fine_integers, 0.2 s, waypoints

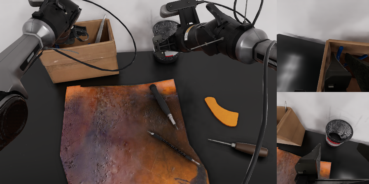R 569 -80 109, 70 21 -69, 29 -96 0, 99. L 597 247 108, 53 34 -78, 30 -93 -20, 31. Camera 40 30 575, 61 -1 -79, -4 -100 -2
56923,-7952,10857,-27564,-4088,-11859,9941,59654,24700,10782,-26957,-3257,-8632,3132

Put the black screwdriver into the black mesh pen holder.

57958,-8054,12580,-27218,-3967,-12457,9973,59629,24706,10825,-27003,-3255,-8809,3172
